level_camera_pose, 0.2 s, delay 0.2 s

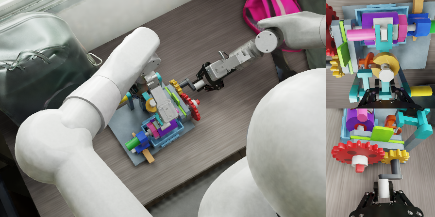R 111 1150 466, -69 68 -24, -54 -27 80, 19. L -54 1098 420, 0 100 0, -83 0 -56, 20. Camera 1220, 0 95 32, 100 0 0
R528787366431568476446473580019 L486775355500600500417500444020

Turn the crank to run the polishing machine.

R527793367431568476446474580012 L486775354500600500417500444019
